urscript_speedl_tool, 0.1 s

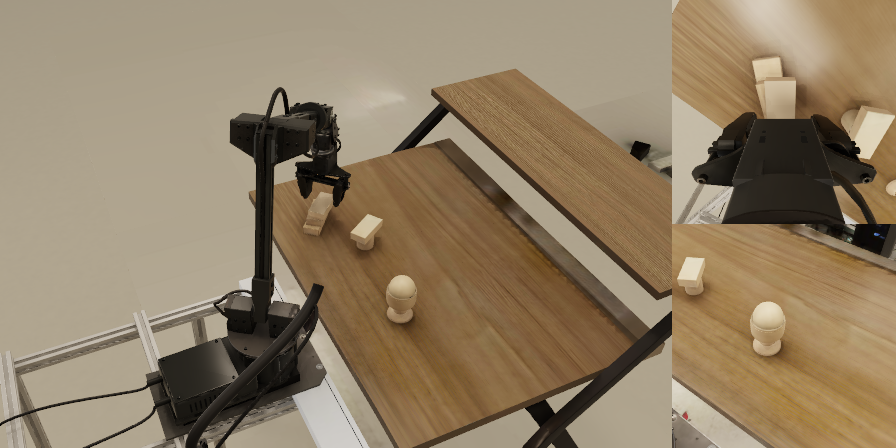R -26 803 1044, -1 100 -1, 93 1 -37, 49. Camera 869, 0 64 77, 100 0 0

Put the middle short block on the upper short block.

speedl(in_tool([0.003, -0.002, 0.001, 0.01, -0.03, -0.02]), a=5)
rq_move(2)
